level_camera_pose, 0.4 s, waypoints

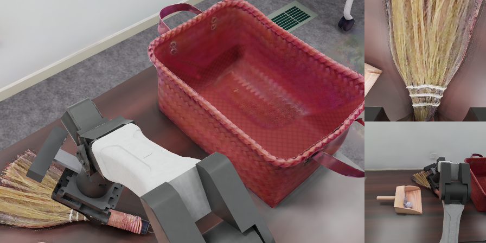R -144 760 405, -41 91 9, 27 3 96, 36. Camera 777, 0 78 63, 100 0 0
R464690351459591509527503596036

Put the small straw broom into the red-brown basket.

R464690352459591510527502596000
